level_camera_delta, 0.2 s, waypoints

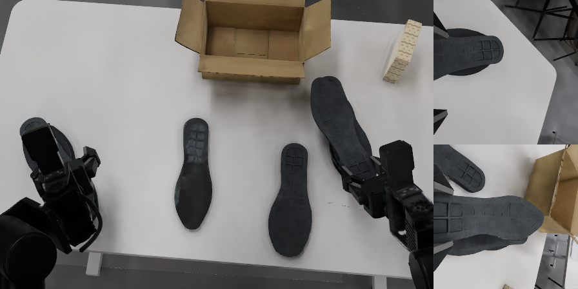R 277 990 331, -25 67 70, 94 0 34, 54. L -285 961 337, -26 71 65, 92 -1 39, 80. Camera 1094, 0 93 36, 100 0 0

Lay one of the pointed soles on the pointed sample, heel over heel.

R470499481499483500473 L520499492500519502501
